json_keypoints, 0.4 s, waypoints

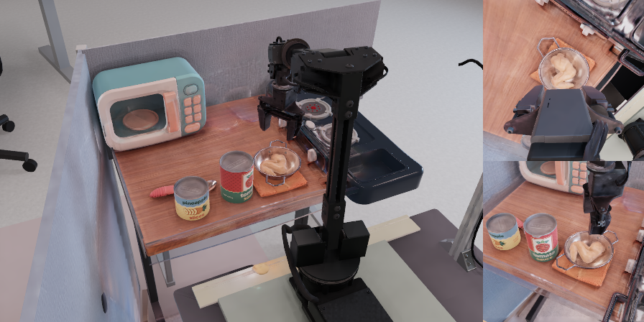R 291 -52 117, 0 1 -100, -84 -54 0, 53. Camera -383 287 641, 73 -28 -63, -36 -93 0
{"arm": {"points": [291.3, -53.3, 236.9, 321.6, -32.2, 117.0, 259.9, -72.1, 116.9]}}

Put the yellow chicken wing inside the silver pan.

{"arm": {"points": [290.5, -52.4, 240.5, 321.4, -32.2, 120.3, 258.4, -72.2, 120.6]}}
